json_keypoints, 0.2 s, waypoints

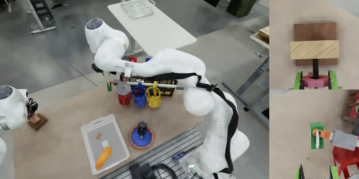R 631 -74 298, 17 -5 -99, -27 -96 0, 30. L 659 420 138, 28 17 -95, 51 -86 -1, 32. Camera 21 49 943, 53 -27 -80, -45 -89 0
{"right": {"points": [611.4, -68.6, 416.1, 638.0, -50.0, 297.9, 624.4, -98.4, 297.9]}, "left": {"points": [625.4, 398.9, 251.6, 671.9, 397.4, 138.0, 645.2, 442.1, 138.4]}}

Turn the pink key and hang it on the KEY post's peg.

{"right": {"points": [611.5, -68.7, 416.1, 638.0, -50.0, 297.9, 624.5, -98.4, 297.9]}, "left": {"points": [632.6, 402.7, 248.2, 670.9, 414.7, 134.7, 660.6, 431.9, 134.8]}}
